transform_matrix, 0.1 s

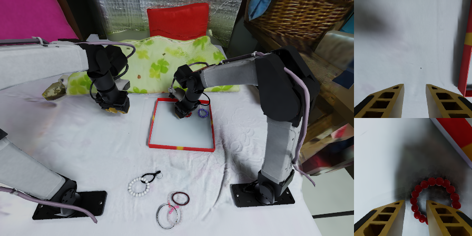R 353 -66 25, 19 19 -96, 66 -75 -1, 25. L 294 190 117, 12 -1 -99, -16 -99 -1, 25. Camera -86 4 542, 62 -6 -78, -6 -100 4
right matrix: 0.723 0.664 0.192 0.353 0.637 -0.748 0.187 -0.066 0.268 -0.013 -0.963 0.025; gripper: 0.025
left matrix: 0.979 -0.165 0.123 0.294 -0.164 -0.986 -0.015 0.190 0.124 -0.006 -0.992 0.117; gripper: 0.025

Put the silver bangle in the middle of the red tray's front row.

right matrix: 0.721 0.664 0.199 0.350 0.640 -0.748 0.178 -0.069 0.267 -0.001 -0.964 0.034; gripper: 0.026
left matrix: 0.979 -0.164 0.124 0.294 -0.164 -0.986 -0.013 0.190 0.124 -0.008 -0.992 0.117; gripper: 0.026
